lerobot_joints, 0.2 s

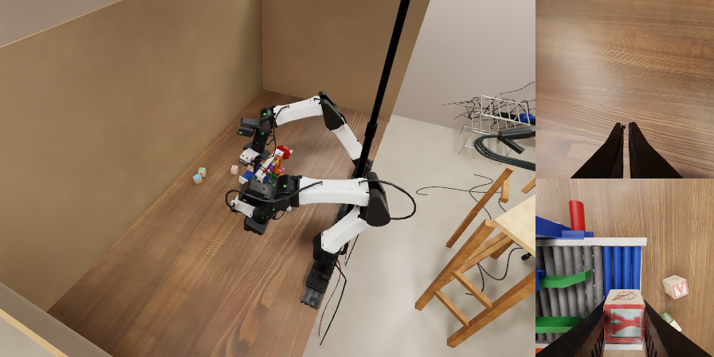R joints 25 126 109 -57 -7 -61, 435 -20 109, 19 23 -96, 98 -7 18, 29. L joints 20 64 58 -55 5 10, 260 328 202, 49 8 -87, 15 -99 0, 4. Camera -65 832 1046, 31 -62 -72, -90 -44 0
{"right_j1.pos": 25.4, "right_j2.pos": 125.7, "right_j3.pos": 108.8, "right_j4.pos": -57.4, "right_j5.pos": -6.9, "right_j6.pos": -61.0, "right_grip.pos": 32, "left_j1.pos": 19.6, "left_j2.pos": 63.6, "left_j3.pos": 57.7, "left_j4.pos": -55.1, "left_j5.pos": 4.7, "left_j6.pos": 9.8, "left_grip.pos": 4}

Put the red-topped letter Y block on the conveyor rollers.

{"right_j1.pos": 25.5, "right_j2.pos": 127.6, "right_j3.pos": 108.6, "right_j4.pos": -56.7, "right_j5.pos": -6.4, "right_j6.pos": -60.6, "right_grip.pos": 0, "left_j1.pos": 19.6, "left_j2.pos": 63.6, "left_j3.pos": 57.7, "left_j4.pos": -55.1, "left_j5.pos": 4.7, "left_j6.pos": 9.8, "left_grip.pos": 4}
